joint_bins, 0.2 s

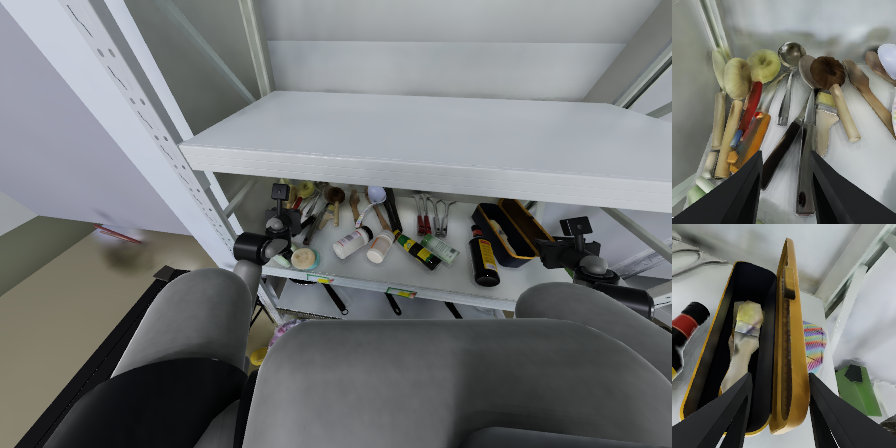R joints 31 32 56 -117 13 23 -34, 422 -579 132, 89 -24 -38, -10 -93 36, 40. L joints 22 26 6 -148 25 52 6, 523 195 159, 91 -13 -40, -14 -99 0, 34. Torso joints 611. Base. Camera 65 59 574, 70 -1 -72, -1 -100 0

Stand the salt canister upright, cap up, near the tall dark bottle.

137 128 118 119 108 116 147 118 128 128 128 128 128 128 128 99 128 128 128 128
